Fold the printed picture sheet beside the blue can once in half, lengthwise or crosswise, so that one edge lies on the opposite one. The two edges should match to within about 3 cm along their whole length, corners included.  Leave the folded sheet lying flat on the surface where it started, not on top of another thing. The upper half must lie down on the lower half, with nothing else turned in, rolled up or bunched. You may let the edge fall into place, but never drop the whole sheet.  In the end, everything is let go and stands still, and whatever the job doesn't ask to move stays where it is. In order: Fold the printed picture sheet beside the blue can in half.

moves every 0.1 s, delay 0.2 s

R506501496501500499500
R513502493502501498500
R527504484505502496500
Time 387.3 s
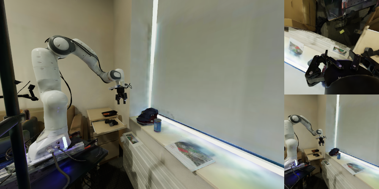C508 R451559481509597477425522562088e367450417

R540506477507503494500
R555510467510503492491
R564512460511503490491
R570515456512503489489
R571516455513503489500
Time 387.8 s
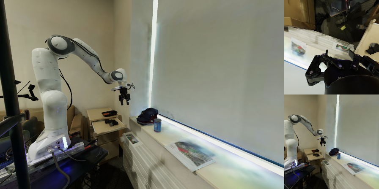C508 R466560474515598485430521569079e369450416

R572517456513503489492
R572518458513504489500
R572519460514504489492
R574521462513504489500
R576522462513504488492
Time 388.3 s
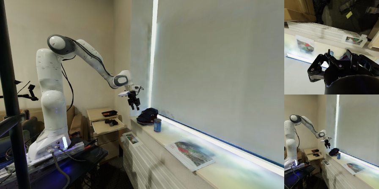C508 R492566456528596500438518577069e377452416

R580522462512504488500
R582524462512505488492
R583526464511505488500
R584530466511504488492
R584533467512504487500
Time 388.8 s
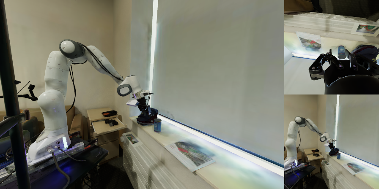C508 R518573441541590515447511584056e393459419

R583537469512504487493
R582539470512505487500
R575540476512505488500
R569541481511505489500
R559539487510504490500
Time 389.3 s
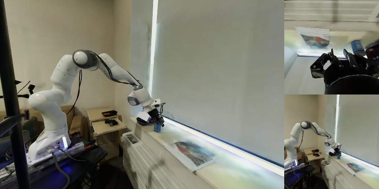C508 R543587428553581525453504588047e414474413

R551538491508504490500
R540533496505503492500
R532528498503503494500
R524520499501502496500
R519512500500501497500
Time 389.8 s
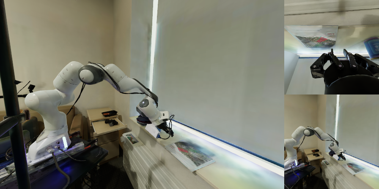C508 R556601425560574530456499590047e427490402

R514504500499501497500
R510499500499501497500
R507497500498500497500
R505497500
R504497499
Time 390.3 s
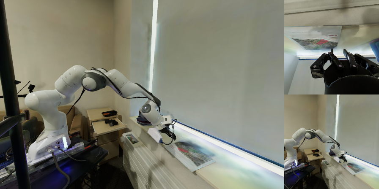C508 R560606425561573531457498590047e431497401

R504497498
R503498498
R503498498
R503498498
R503498498
R503498498
R503498498
R503498498
R502498499
R502498499
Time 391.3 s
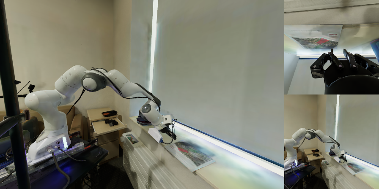C508 R561606425562572530457500590047e431498401

hold
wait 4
R503509503
R506517506501500499500
R508524508
R508527508501500498500
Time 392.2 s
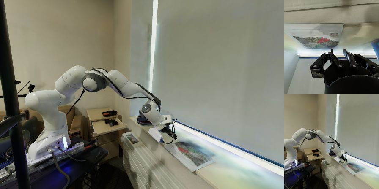C508 R562606425563572530457500590047e432500401

R508525505
R508518503
R507514501
R506510501501501498500
R505508502
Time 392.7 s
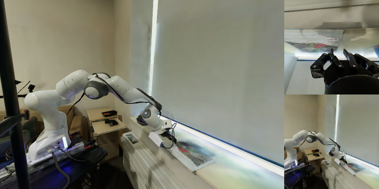C508 R563615427563571530457500590047e434507400

R504508502
R503508501
R503508502
R502507502
R502505502501499499460
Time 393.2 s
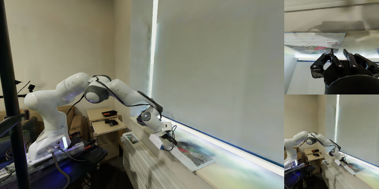C508 R564618427564570530458500591047e435511399

R501503502501499499460
R500503502501499500460
R499503502500499500465
R498504504500499501474
R497504504500499501483
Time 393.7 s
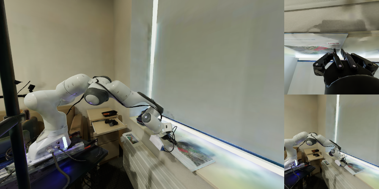C508 R566619427565569530458500591017e436513398

R498504503500499501491
R498504503500499501491
R498504503500499501491
R498504503
R498504503
R498504503
R498504503
R498504503
R498504503
R497503503
